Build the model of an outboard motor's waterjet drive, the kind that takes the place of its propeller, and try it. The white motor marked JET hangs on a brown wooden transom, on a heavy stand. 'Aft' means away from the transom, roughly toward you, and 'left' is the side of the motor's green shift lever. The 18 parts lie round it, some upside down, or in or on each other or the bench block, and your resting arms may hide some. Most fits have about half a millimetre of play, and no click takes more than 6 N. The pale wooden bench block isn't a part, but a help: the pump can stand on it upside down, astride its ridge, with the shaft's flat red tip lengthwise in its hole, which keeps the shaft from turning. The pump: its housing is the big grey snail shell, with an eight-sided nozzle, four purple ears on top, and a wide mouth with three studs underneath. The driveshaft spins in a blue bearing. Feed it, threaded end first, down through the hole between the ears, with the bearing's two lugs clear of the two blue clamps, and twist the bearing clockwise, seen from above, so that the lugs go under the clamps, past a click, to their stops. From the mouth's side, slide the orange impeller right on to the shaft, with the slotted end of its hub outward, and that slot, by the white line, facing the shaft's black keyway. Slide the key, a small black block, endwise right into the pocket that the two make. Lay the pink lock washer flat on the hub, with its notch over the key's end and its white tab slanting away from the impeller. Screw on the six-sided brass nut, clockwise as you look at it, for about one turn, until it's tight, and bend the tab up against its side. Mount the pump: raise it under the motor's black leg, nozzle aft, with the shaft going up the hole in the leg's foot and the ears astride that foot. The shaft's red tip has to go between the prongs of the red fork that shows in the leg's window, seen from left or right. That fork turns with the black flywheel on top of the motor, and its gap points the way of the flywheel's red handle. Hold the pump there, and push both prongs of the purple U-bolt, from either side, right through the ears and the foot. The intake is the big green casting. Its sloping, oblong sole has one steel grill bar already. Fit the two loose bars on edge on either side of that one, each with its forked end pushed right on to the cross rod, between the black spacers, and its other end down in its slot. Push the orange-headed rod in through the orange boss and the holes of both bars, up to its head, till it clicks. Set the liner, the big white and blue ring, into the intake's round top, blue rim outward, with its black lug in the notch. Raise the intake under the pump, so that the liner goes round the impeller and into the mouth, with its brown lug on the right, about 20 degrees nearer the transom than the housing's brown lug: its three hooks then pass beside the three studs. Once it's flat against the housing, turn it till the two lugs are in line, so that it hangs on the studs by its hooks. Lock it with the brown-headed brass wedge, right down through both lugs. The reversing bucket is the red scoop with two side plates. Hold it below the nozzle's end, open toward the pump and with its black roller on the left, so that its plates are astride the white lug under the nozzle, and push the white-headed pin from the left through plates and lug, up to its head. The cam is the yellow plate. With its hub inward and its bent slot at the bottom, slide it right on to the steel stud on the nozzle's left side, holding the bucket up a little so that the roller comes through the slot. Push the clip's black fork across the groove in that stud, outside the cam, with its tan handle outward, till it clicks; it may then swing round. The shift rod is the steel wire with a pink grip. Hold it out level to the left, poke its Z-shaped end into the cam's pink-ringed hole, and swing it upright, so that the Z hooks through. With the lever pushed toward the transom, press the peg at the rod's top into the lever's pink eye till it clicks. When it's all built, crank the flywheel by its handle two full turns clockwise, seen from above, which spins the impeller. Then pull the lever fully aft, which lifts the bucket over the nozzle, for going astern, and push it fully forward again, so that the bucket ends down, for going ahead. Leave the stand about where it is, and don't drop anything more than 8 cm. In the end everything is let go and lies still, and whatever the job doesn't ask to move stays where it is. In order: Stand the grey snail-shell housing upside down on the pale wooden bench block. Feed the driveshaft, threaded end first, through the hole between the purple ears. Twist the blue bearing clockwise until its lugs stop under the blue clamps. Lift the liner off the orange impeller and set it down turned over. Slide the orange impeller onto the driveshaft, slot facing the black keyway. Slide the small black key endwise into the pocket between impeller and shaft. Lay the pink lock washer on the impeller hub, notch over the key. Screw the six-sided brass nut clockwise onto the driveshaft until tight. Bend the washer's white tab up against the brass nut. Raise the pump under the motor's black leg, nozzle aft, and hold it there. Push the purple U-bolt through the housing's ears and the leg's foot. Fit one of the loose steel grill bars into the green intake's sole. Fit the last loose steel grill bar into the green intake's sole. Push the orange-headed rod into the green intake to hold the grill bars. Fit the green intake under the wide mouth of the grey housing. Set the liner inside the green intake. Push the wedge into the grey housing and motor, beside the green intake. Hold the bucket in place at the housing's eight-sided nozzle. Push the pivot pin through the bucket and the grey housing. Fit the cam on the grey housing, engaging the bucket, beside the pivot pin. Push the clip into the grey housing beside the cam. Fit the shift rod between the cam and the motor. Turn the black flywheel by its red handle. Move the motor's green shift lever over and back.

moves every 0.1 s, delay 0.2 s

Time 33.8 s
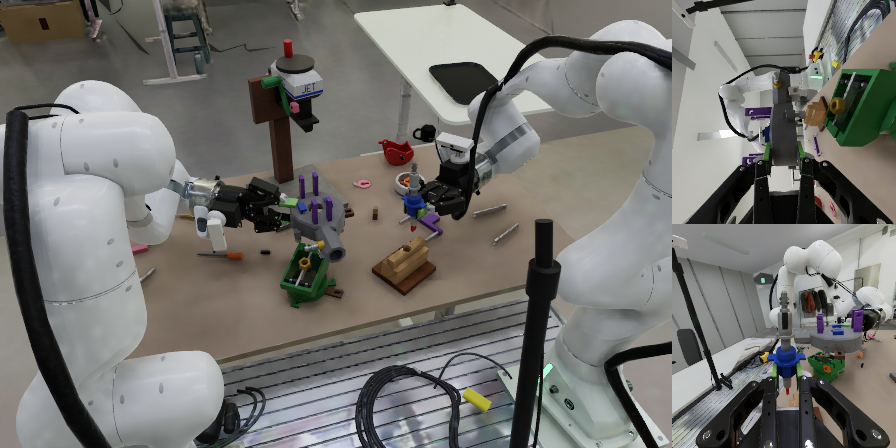C542 R535663442427496432432518571029e617580415 L477670450598500479499600499041e417589379

R497472496484501491490
R497473496484501491490
R496477497483501491490
R495478498483500491490
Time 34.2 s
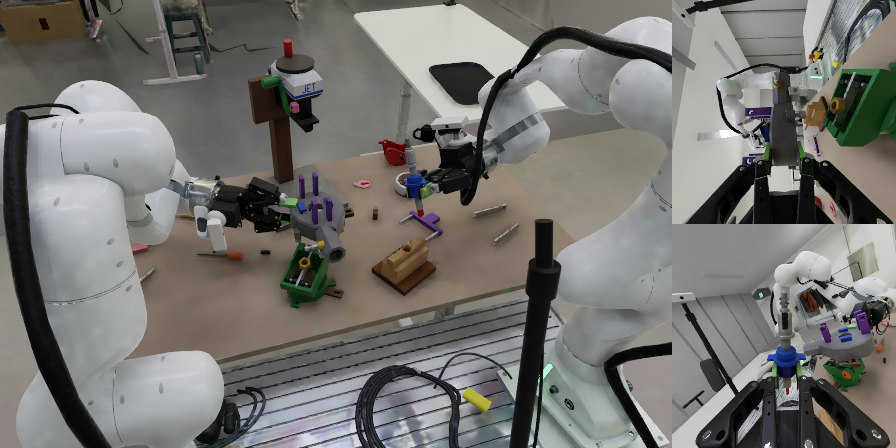C542 R534650441426491433437544564029e618578406 L477670450598500479499600499041e417589379

R493481498484500491490
R492483498484500490490
R490483498484500490490
R490484498484501491490
